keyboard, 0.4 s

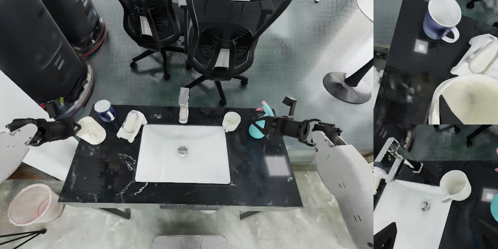R 304 592 387, -56 57 60, 82 48 31, 88. L -415 629 374, 14 81 57, 95 -28 16, 10. Base. Head 0 58. Camera 814, 2 85 53, 100 -2 0

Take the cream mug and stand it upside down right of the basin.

R> a37 r2 s13 k6 e2 j12 L> d48 r1 s9 k1 l9 x10
